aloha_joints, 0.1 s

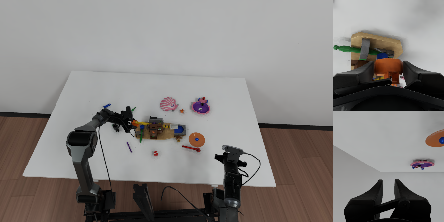R joints -15 34 -14 -4 22 5, 206 -361 175, 77 -26 -58, 29 96 -6, 19. L joints -6 115 -71 -54 45 109, 421 157 79, 25 -57 -79, 94 32 7, 48. Camera -156 -22 1053, 57 -2 -82, 1 -100 3
[-0.096, 2.012, -1.241, -0.942, 0.781, 1.895, 0.48, -0.254, 0.589, -0.253, -0.071, 0.381, 0.086, 0.19]

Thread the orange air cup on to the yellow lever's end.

[-0.121, 2.009, -1.248, -0.922, 0.745, 1.853, 0.44, -0.254, 0.589, -0.253, -0.071, 0.381, 0.086, 0.18]
